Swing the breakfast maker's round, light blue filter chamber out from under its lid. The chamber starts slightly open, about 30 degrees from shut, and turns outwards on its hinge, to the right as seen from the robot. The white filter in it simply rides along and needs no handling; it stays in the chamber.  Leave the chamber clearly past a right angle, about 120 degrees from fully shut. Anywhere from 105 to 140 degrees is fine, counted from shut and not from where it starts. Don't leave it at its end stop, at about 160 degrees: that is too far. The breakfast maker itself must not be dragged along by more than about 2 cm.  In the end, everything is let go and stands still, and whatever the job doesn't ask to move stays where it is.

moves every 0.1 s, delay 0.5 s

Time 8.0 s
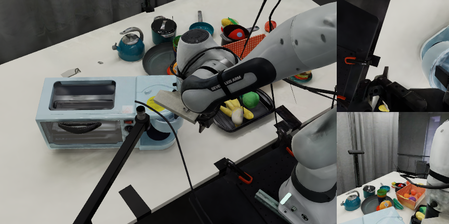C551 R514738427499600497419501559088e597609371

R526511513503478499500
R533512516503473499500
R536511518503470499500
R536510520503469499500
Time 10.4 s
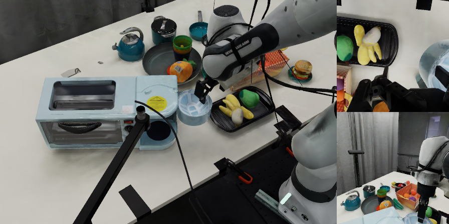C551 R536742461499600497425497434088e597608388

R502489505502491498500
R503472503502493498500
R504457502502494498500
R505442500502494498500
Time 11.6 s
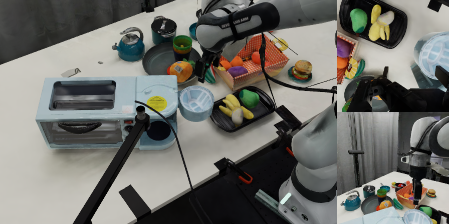C551 R532725470500600497443498418088e598607387

R506499495501496499500
R506499495501496500500
R506499495501496500500
R506499495501496500500
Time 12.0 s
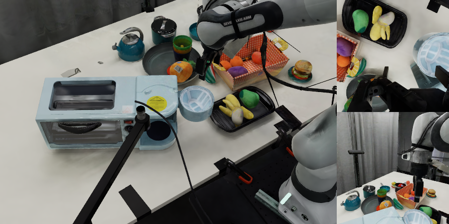C551 R532723470500600498443498418088e599607385

R505499495501496500500
R505499494501495500500
R505499495501496499500
R505498495502497499500
R505498496502497499500
R505498496502497499500
R505498496502497499500
R505498496502497499500
R506498497502497499500
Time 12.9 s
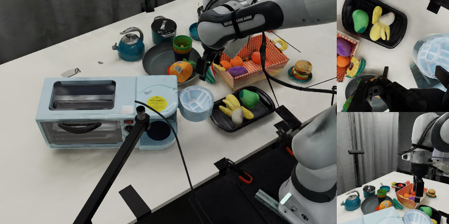C551 R533723470500600497444498417088e599607385

R506498497502497500500
R506497499
R506497500
R504497501
R504498501
R503498501
R503498501
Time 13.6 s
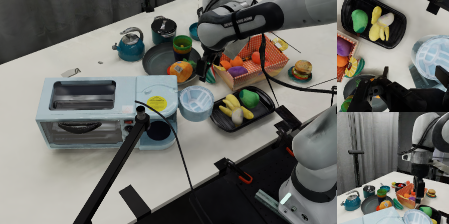C551 R533723469500600497446498416088e600607385

R503498501
R503498501
R503498501
R503498501
R503499501
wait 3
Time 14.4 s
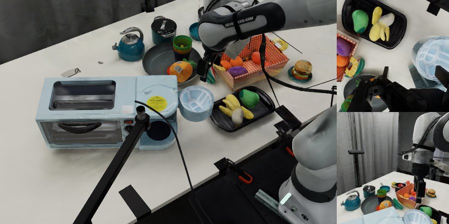C551 R533723469500600497446498416088e600607384

hold
hold
hold
hold
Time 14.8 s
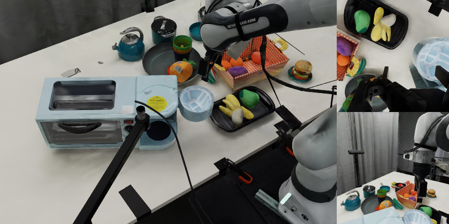C551 R534722469500600499447499415088e601607383

done
